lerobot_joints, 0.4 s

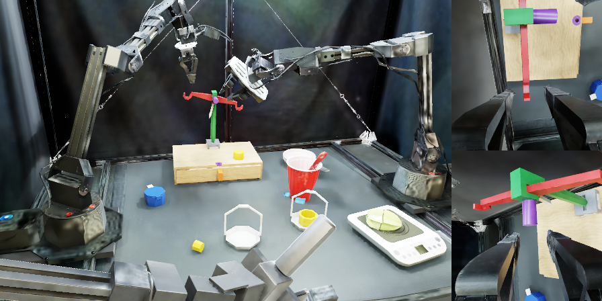R joints -22 13 -6 -45 39 116, 291 42 265, 68 50 -54, -5 -71 -71, 24. L joints 52 29 -56 -12 109 50, 355 138 304, -2 -23 -97, -100 7 1, 27. Camera -745 287 525, 90 -21 -39, -23 -97 1
{"right_j1.pos": -21.6, "right_j2.pos": 13.3, "right_j3.pos": -5.7, "right_j4.pos": -45.2, "right_j5.pos": 39.1, "right_j6.pos": 115.6, "right_grip.pos": 38, "left_j1.pos": 52.0, "left_j2.pos": 28.9, "left_j3.pos": -55.7, "left_j4.pos": -12.4, "left_j5.pos": 108.7, "left_j6.pos": 49.7, "left_grip.pos": 42}

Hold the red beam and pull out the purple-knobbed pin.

{"right_j1.pos": -21.9, "right_j2.pos": 12.8, "right_j3.pos": -4.7, "right_j4.pos": -46.4, "right_j5.pos": 37.4, "right_j6.pos": 117.3, "right_grip.pos": 57, "left_j1.pos": 51.8, "left_j2.pos": 28.0, "left_j3.pos": -53.1, "left_j4.pos": -12.3, "left_j5.pos": 106.7, "left_j6.pos": 50.0, "left_grip.pos": 41}
